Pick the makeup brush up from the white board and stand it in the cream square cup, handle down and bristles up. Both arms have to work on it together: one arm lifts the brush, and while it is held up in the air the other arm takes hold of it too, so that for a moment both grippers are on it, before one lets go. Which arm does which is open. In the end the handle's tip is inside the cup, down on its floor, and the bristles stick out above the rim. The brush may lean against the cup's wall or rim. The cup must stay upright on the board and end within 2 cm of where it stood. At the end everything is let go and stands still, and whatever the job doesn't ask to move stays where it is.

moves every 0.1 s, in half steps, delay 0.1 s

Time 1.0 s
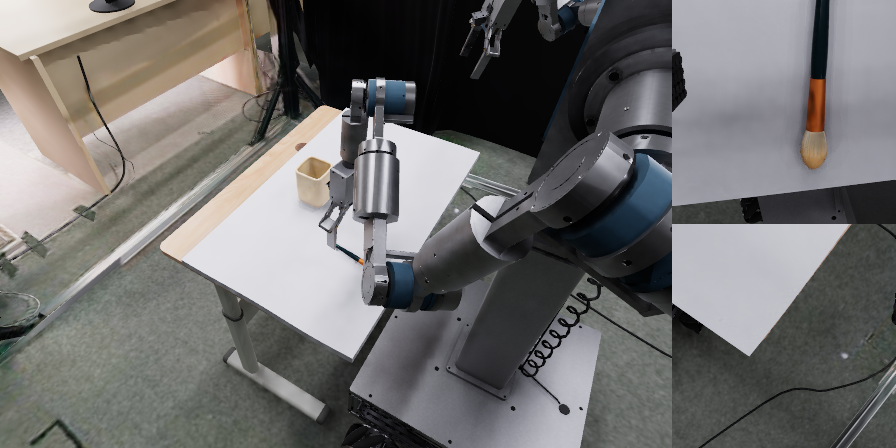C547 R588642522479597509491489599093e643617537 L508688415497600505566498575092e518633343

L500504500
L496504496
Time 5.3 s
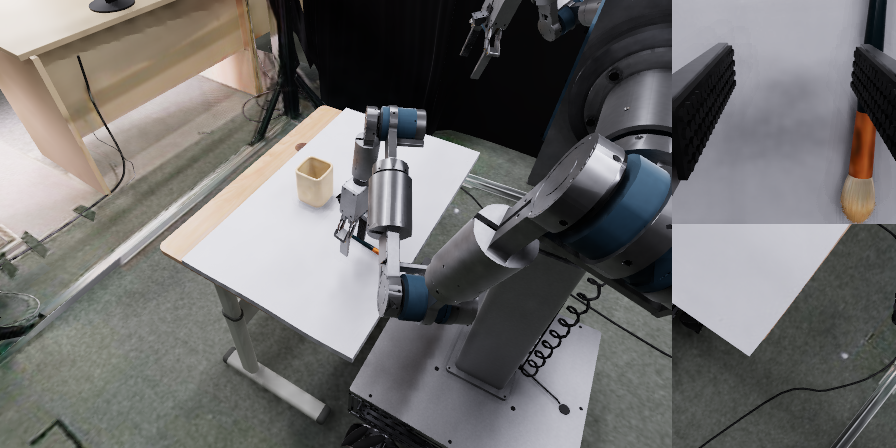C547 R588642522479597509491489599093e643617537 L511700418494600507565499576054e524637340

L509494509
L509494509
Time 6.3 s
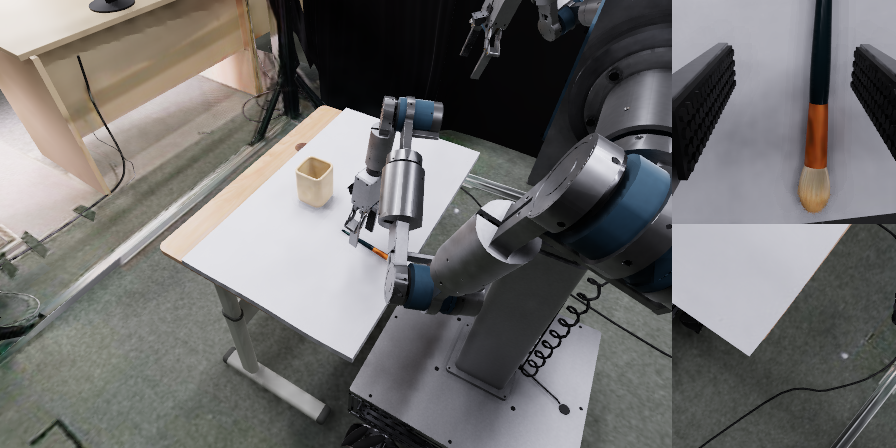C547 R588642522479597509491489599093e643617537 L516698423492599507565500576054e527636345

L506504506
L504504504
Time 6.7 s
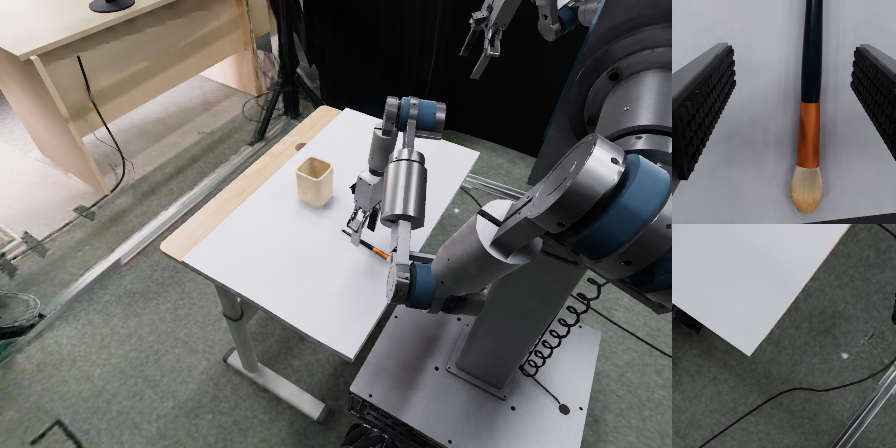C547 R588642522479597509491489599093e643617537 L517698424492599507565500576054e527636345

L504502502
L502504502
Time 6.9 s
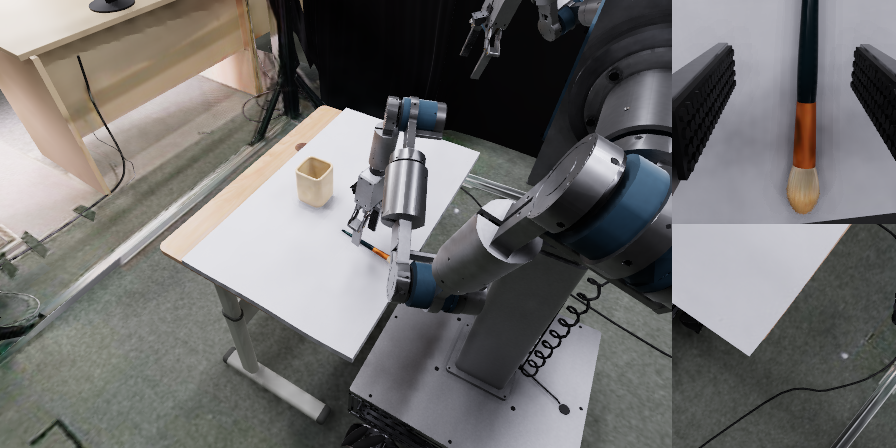C547 R588642522479597509491489599093e643617537 L517698424492599507565500576054e527636345

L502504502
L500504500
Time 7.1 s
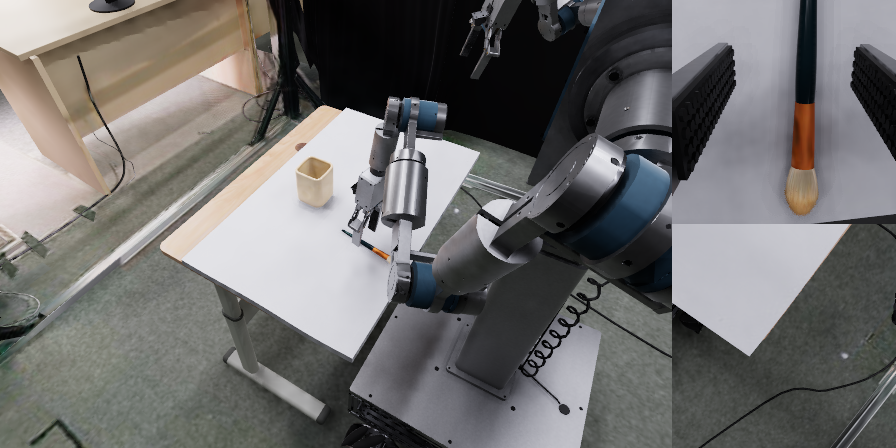C547 R588642522479597509491489599093e643617537 L517699424492599507565500576054e528637345

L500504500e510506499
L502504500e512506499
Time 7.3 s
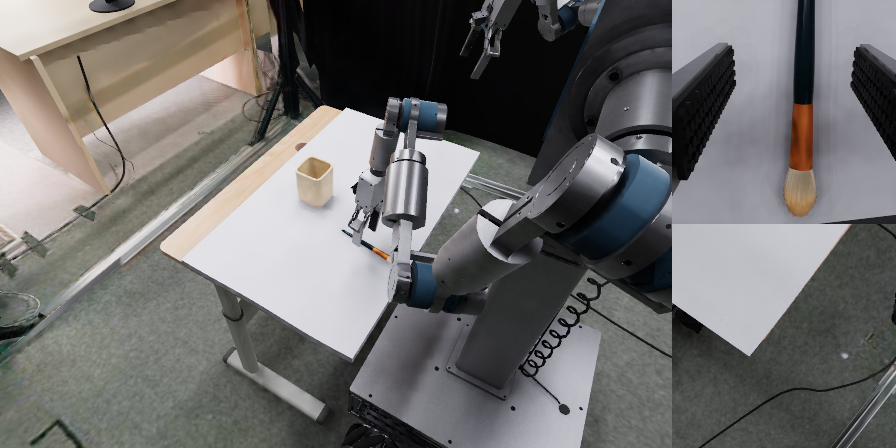C547 R588642522479597509491489599093e643617537 L517699424492599507565500576054e528637345

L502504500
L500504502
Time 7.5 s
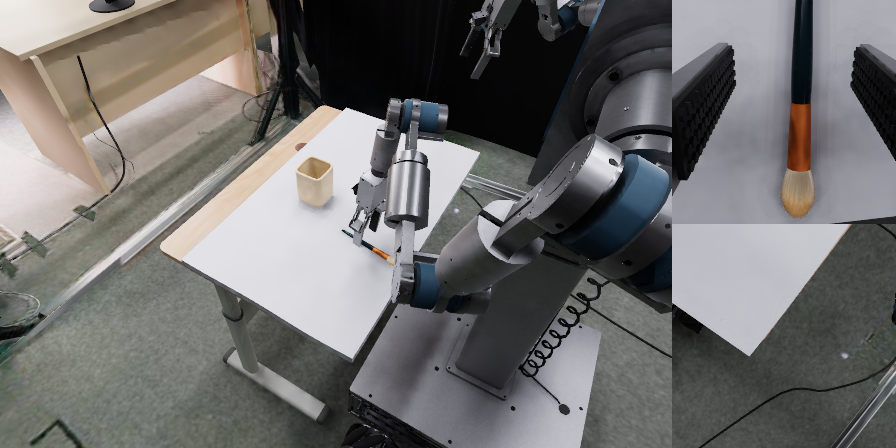C547 R588642522479597509491489599093e643617537 L518700424492599507565500576054e529637346

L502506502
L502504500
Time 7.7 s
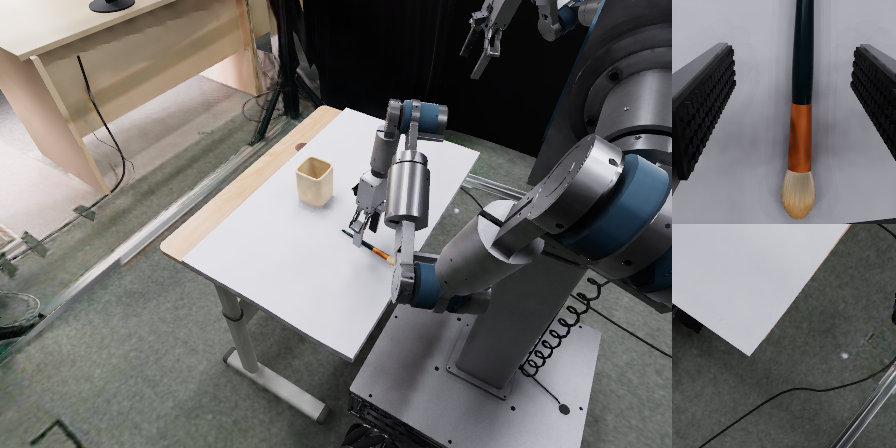C547 R588642522479597509491489599093e643617537 L518700424492599507565500576054e529637346

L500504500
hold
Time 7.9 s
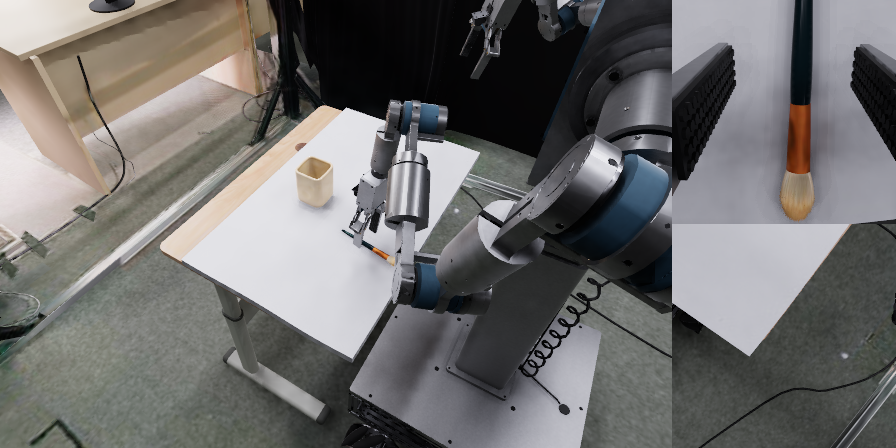C547 R588642522479597509491489599093e643617537 L518701424492599507565500576054e529637345

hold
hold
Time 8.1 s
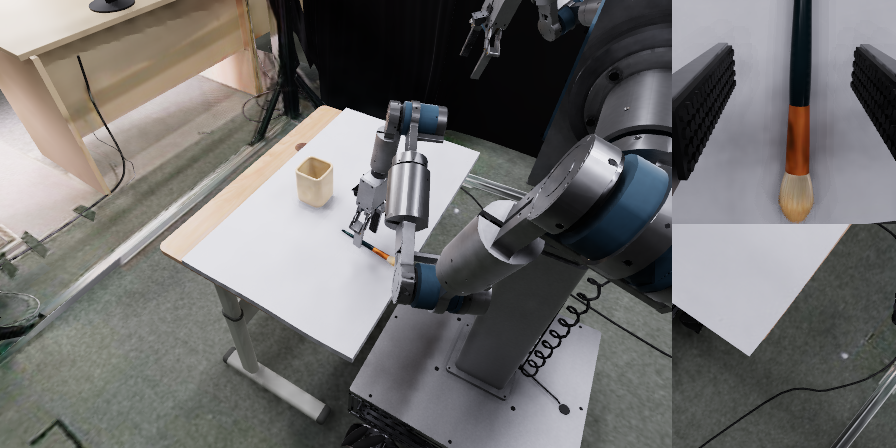C547 R588642522479597509491489599093e643617537 L518701425492599507565500576054e529637345

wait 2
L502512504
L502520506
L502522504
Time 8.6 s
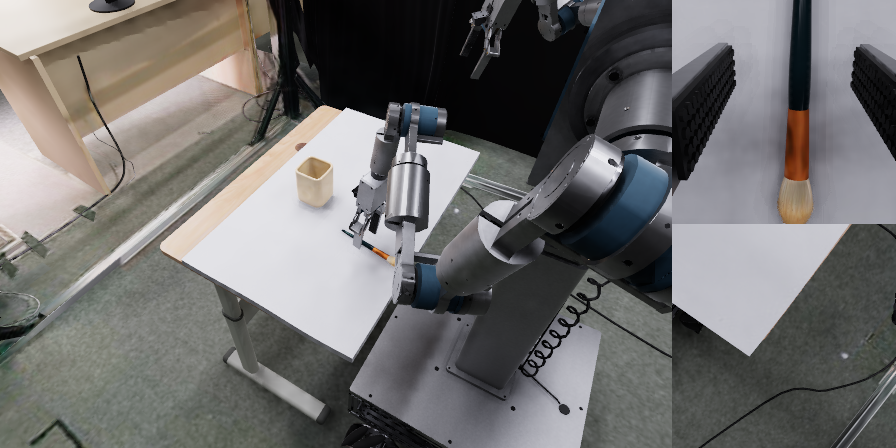C547 R588642522479597509491489599093e643617537 L518703425492599507565500576054e529637345

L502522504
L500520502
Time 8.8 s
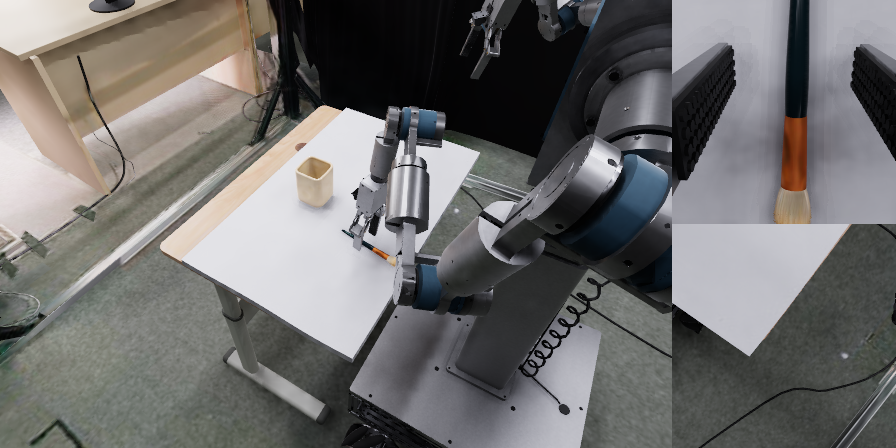C547 R588642522479597509491489599093e643617537 L518706426492599507564500577054e530638345

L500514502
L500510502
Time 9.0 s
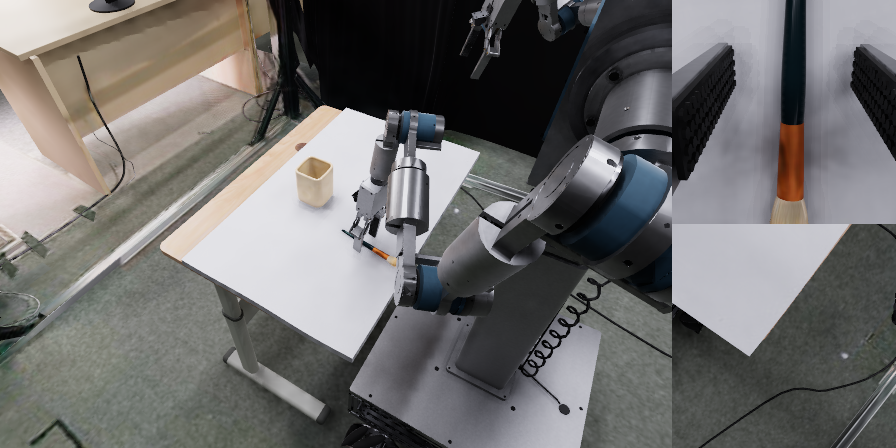C547 R588642522479597509491489599093e643617537 L518707426492599508564500577054e530638345

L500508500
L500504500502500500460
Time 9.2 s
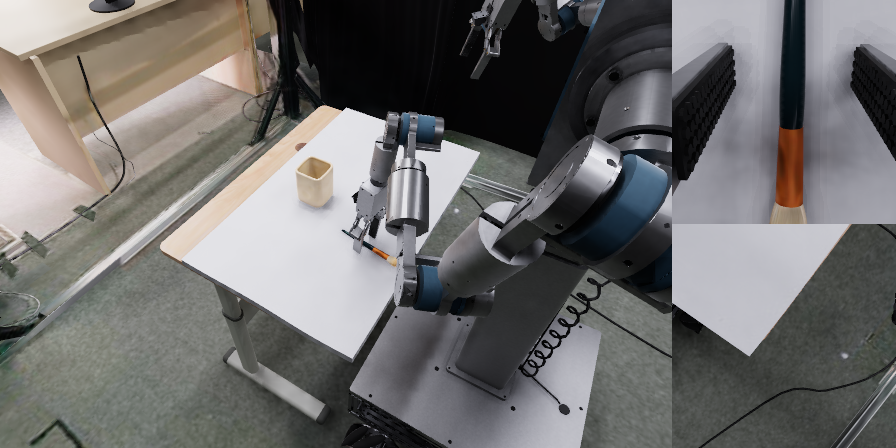C547 R588642522479597509491489599093e643617537 L518708426492599508564499577054e530638345

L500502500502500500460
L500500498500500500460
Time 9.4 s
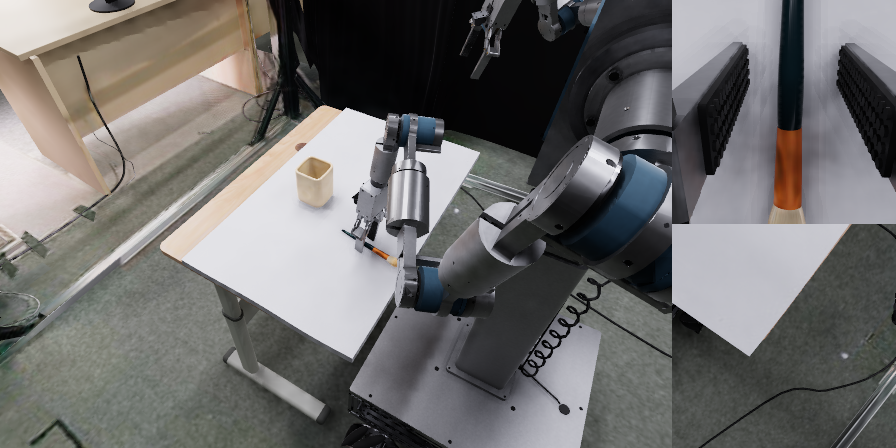C547 R588642522479597509491489599093e643617537 L518708426492599508564499577032e530638345

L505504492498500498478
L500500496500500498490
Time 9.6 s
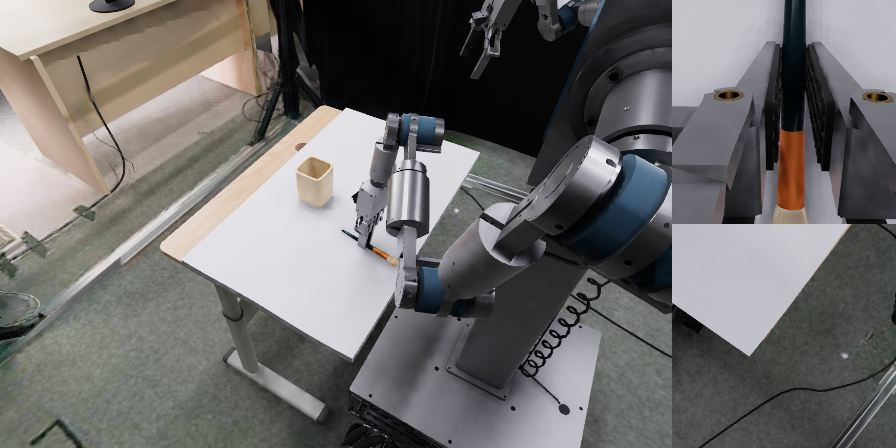C547 R588642522479597509491489599093e643617537 L518708426492599508565499576011e530638344

L500500500500500500490
L500500500500500500490
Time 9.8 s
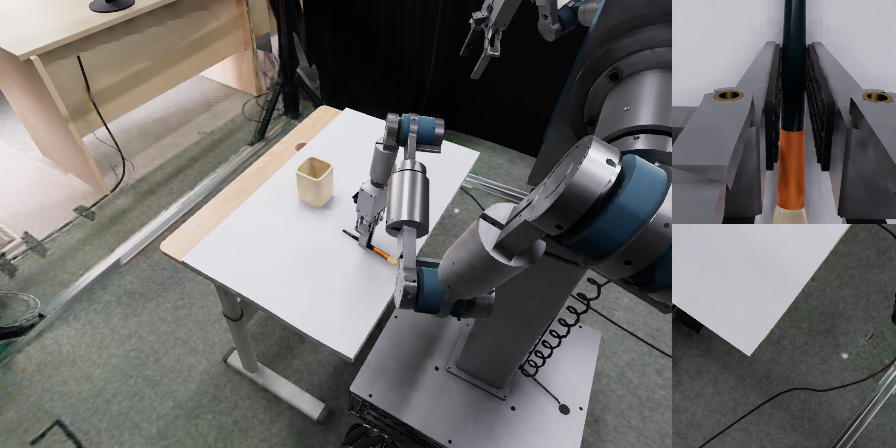C547 R588642522479597509491489599093e643617537 L518708426492599508565499576011e530638344

L500488500
L500476500
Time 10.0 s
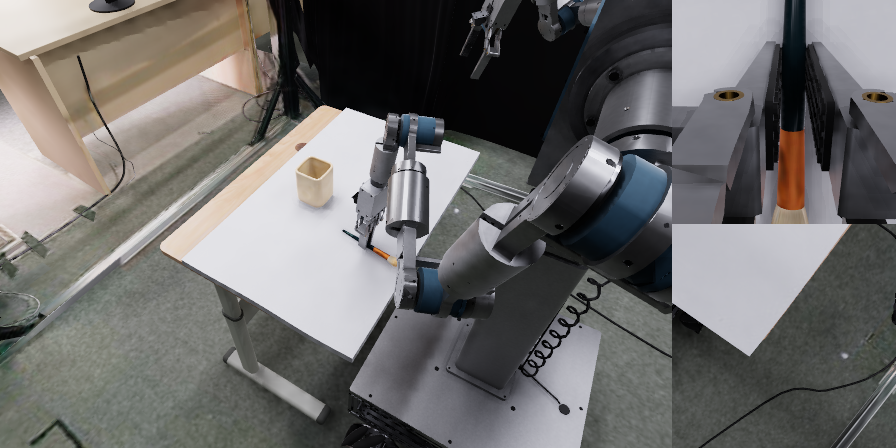C547 R588642522479597509491489599093e643617537 L518707426492599508565499576011e530638344

L500472500
L500472500
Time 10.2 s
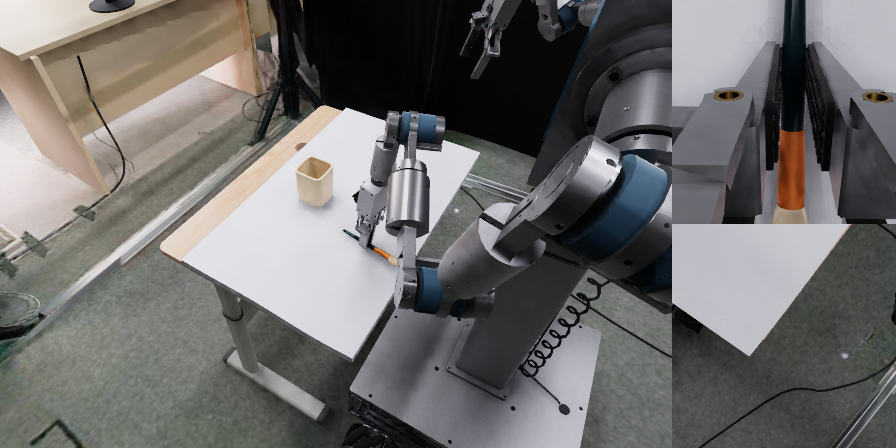C547 R588642522479597509491489599093e643617537 L518706425492599508565499576011e530638344

L500472500
L500474500
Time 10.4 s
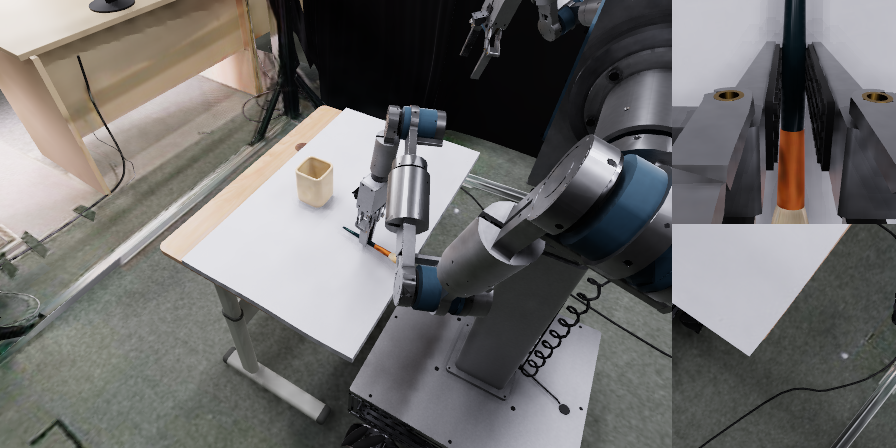C547 R588642522479597509491489599093e643617537 L518703425492599508565499576011e530638345

L500474502
L500472500
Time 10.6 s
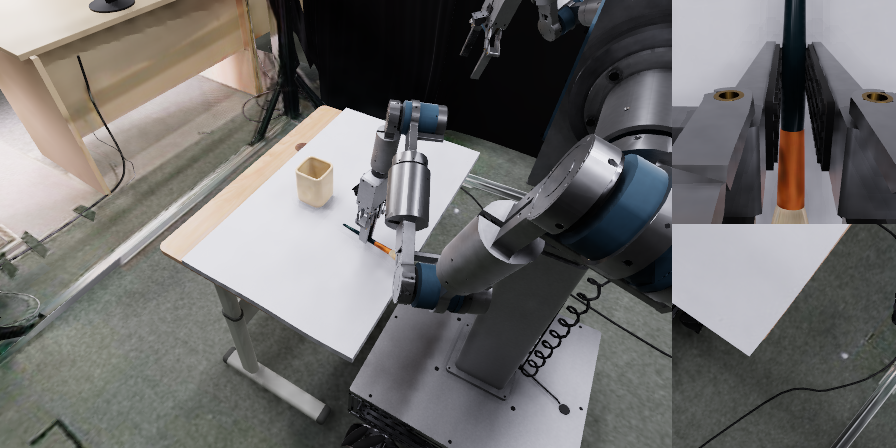C547 R588642522479597509491489599093e643617537 L518699425492599508565499576011e529637346

L500484500
hold
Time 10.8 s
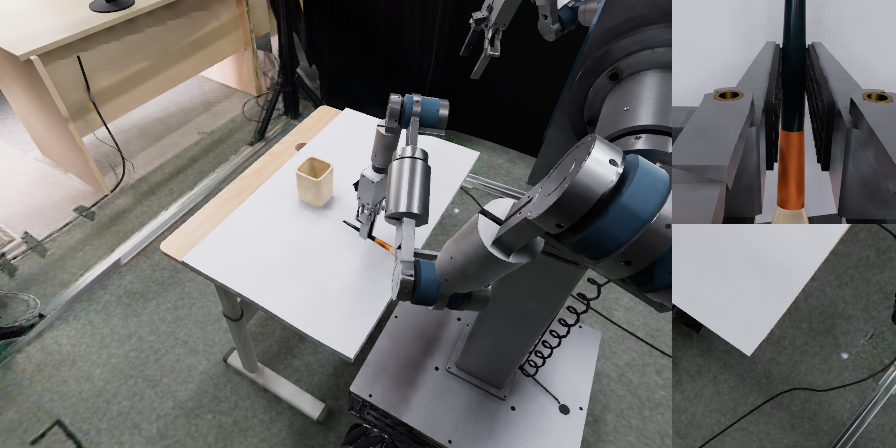C547 R588642522479597509491489599093e643617537 L518697425492599508565499576011e529637347

hold
hold
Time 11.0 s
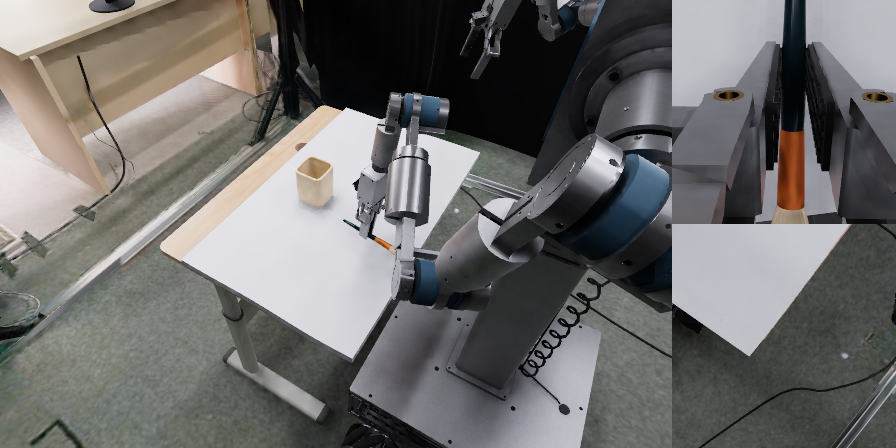C547 R588642522479597509491489599093e643617537 L518697425492599508565499576011e529637347

L504502504500496496490e500500502
L513504515505486486490e500500502
L526506528510470475490e502500500
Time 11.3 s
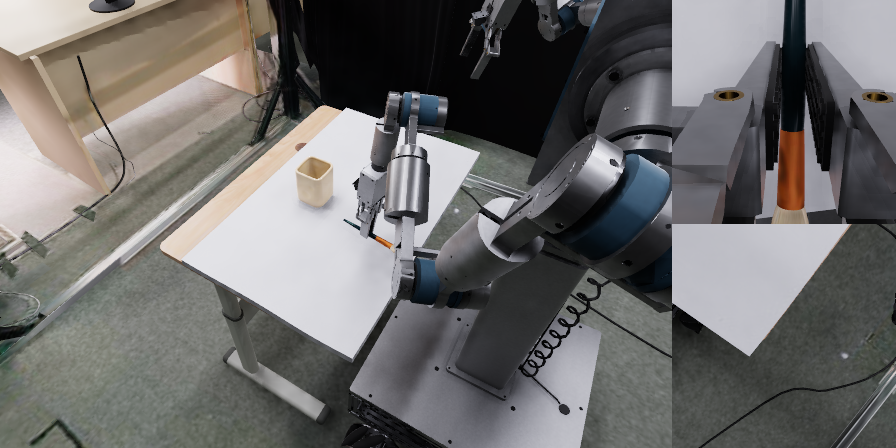C547 R588642522479597509491489599093e643617537 L520697426497600509561495579011e529636347

L535504542513456461490e502500500
L544494561517446449490e504500500
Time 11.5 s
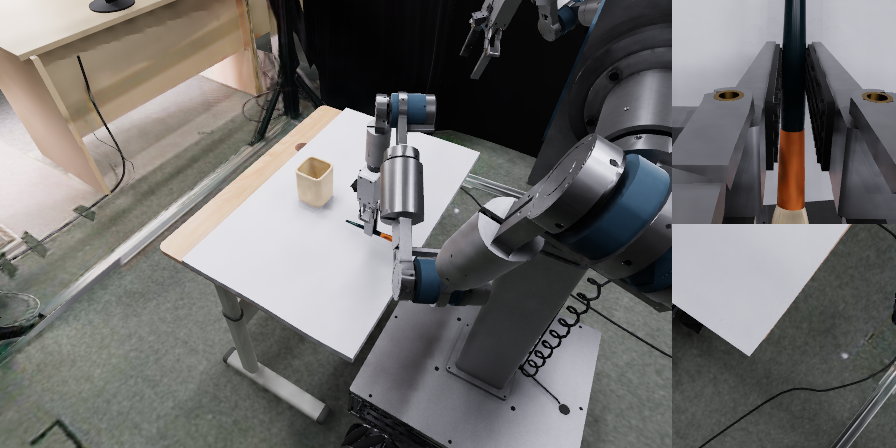C547 R588642522479597509491489599093e643617537 L524698431509599514545483588011e529636347

L545478577520436439490e506502498
L538456591521430429490e508500501
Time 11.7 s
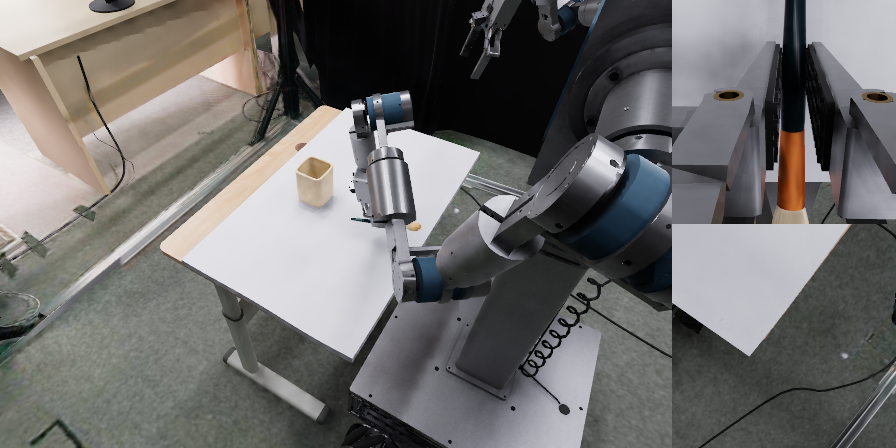C547 R588642522479597509491489599093e643617537 L529696439526593526516469594011e530637347

L523432604519424423490e508500503
L499410608519422419490e510500503
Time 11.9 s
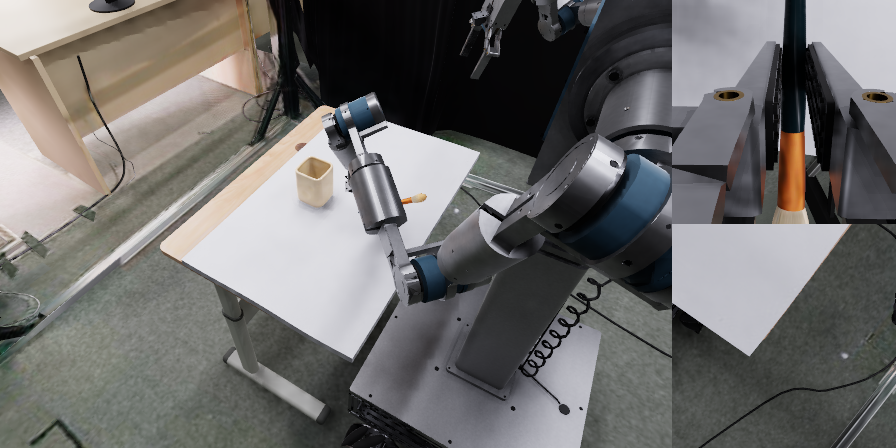C547 R588642522479597509491489599093e643617537 L531689450542580543477463590011e531637347

L473394604520426415490e512500503
L446386593520430415490e512500505
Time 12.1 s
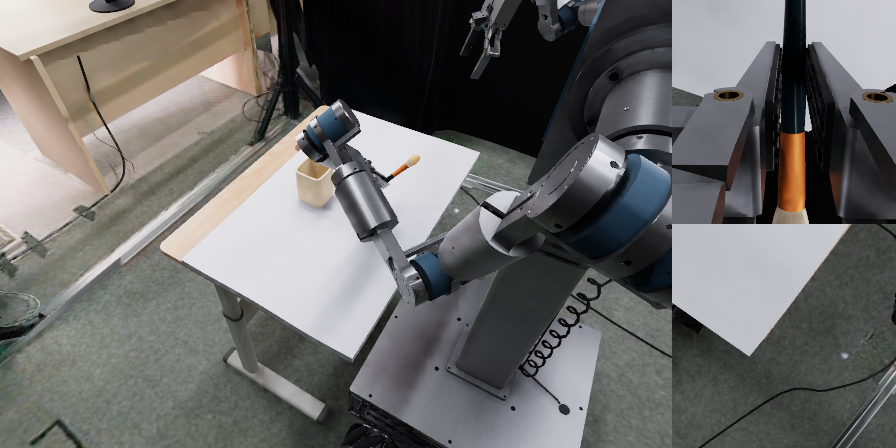C547 R588642522479597509491489599093e643617537 L529677462550561562442471576011e532637347

L425386575517436419490e514502503
L414396556517444425490e512500503
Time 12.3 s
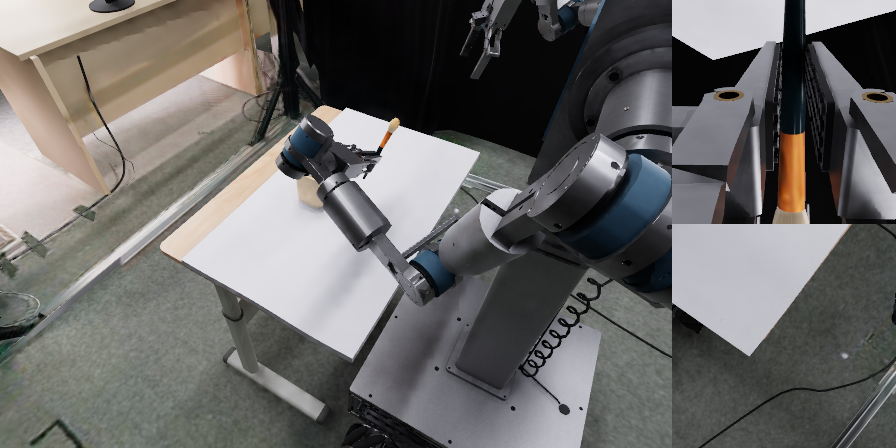C547 R588642522479597509491489599093e643617537 L521665470548541578418489556011e534637347

L415416538516456439490e512500503
L430440521511470455490e508500505
